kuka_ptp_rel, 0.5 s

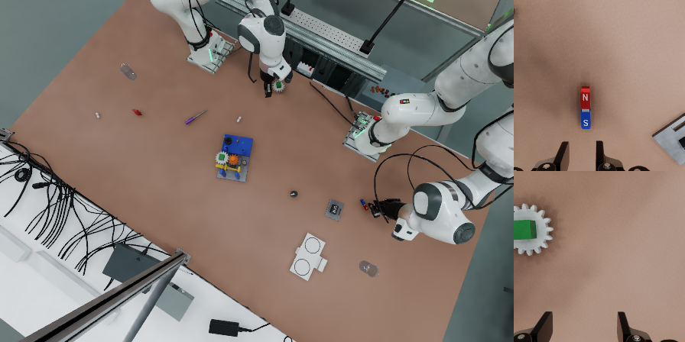R joints 44 4 37 -140 -6 142 -40, 73 -57 118, -1 -2 -100, 82 58 -2, 60. L joints 29 -5 -3 -156 -13 136 -19, 306 652 84, -14 -21 -97, 82 -57 0, 27. Camera 594 201 971, -16 -10 -98, -51 86 -1

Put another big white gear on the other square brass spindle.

R: PTP_REL {A1 6.98, A2 4.56, A3 3.75, A4 1.37, A5 -6.26, A6 1.05, A7 12.28}
R: GRIP(59.6)
